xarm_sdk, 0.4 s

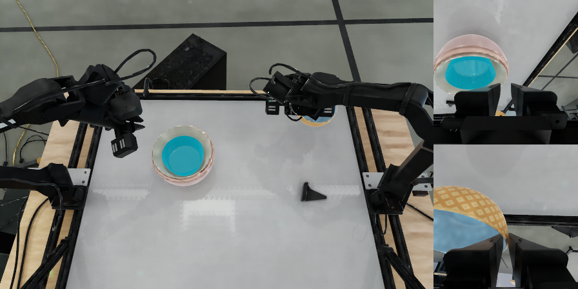R 269 -220 108, 55 -16 -82, 12 99 -12, 5. L 147 226 200, 28 -46 -84, 94 29 16, 15. Camera -227 2 838, 44 3 -90, 2 -100 -2
right.set_servo_cartesian([268.5, -220.2, 108.4, -171.8, 33.9, 177.7])
right.set_gripper_position(56)
left.set_servo_cartesian([147.2, 225.8, 199.8, 169.3, 31.2, 101.6])
left.set_gripper_position(155)

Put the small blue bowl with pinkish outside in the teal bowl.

right.set_servo_cartesian([250.1, -120.0, 131.8, -171.9, 32.5, 200.2])
right.set_gripper_position(0)
left.set_servo_cartesian([147.1, 225.7, 199.8, 169.3, 31.2, 101.5])
left.set_gripper_position(165)
